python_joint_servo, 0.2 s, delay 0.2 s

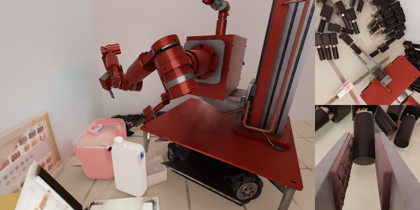R joints -27 104 91 35 -42 -24 1, 563 -40 52, 60 49 -63, 73 -65 20, 15. L joints -152 -108 116 -56 -28 88 -46, 610 80 339, 27 -43 -86, 7 -88 47, 94. Camera -204 735 611, 55 -76 -34, -81 -59 0
right.servo_j([-0.480, 1.809, 1.594, 0.619, -0.737, -0.414, 0.019])
right.gripper.move(0.015)
left.servo_j([-2.648, -1.886, 2.020, -0.971, -0.481, 1.545, -0.803])
left.gripper.move(0.094)

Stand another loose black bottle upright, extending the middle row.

right.servo_j([-0.486, 1.795, 1.640, 0.619, -0.745, -0.410, -0.024])
right.gripper.move(0.000)
